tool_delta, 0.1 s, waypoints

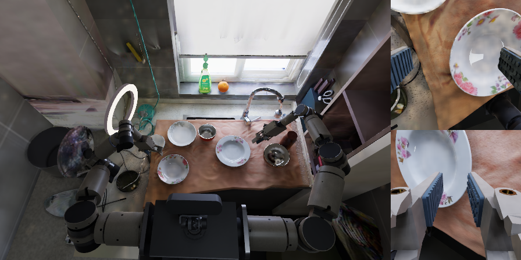R 325 1123 573, -49 87 -7, 86 50 12, 24. L -242 1123 498, 26 97 -2, 95 -26 -18, 76. Camera 1238, -2 87 50, 100 2 0

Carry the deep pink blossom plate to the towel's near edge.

R500500500500500499500 L549617555472502489500
